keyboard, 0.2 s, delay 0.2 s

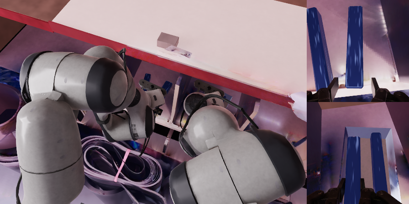R 215 944 525, 25 86 44, 86 1 -50, 29. L -10 984 542, 20 91 37, 88 0 -47, 60. Camera 1047, 0 86 51, 100 0 0

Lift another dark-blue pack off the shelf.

R> x29
